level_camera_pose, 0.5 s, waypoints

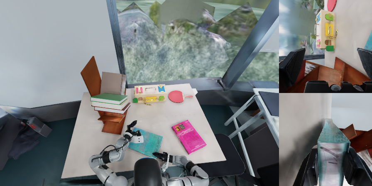R 77 996 257, -95 12 27, -12 -99 1, 30. L -39 775 365, 46 38 80, 3 89 -45, 83. Camera 1044, -2 76 65, 100 3 0
R519749314405512527488401501030 L490694341546538580503589455083

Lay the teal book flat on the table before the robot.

R519750314405513527487401502000 L489692343544536582503591458083
